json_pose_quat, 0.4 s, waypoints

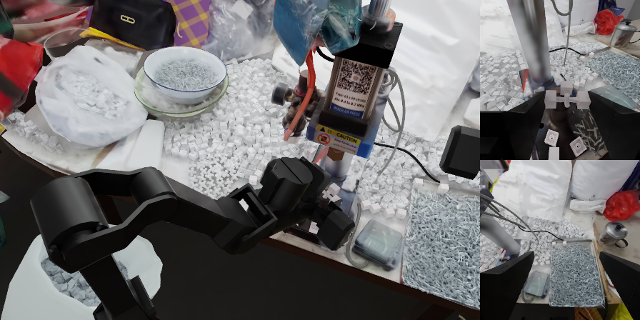R 350 -226 288, 77 0 -64, 0 -100 0, 86. L 345 -4 102, 79 -44 -43, -49 -87 0, 50. Camera -113 -6 712, 60 23 -77, 36 -93 0
{"right": {"position": [0.350, -0.226, 0.288], "rotation": [0.002, -0.906, 0.000, -0.422], "gripper": 0.086}, "left": {"position": [0.345, -0.004, 0.102], "rotation": [0.136, 0.817, -0.214, 0.517], "gripper": 0.050}}

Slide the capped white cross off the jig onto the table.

{"right": {"position": [0.350, -0.227, 0.288], "rotation": [0.001, -0.906, 0.000, -0.423]}, "left": {"position": [0.313, 0.077, 0.083], "rotation": [0.131, 0.821, -0.202, 0.518], "gripper": 0.046}}
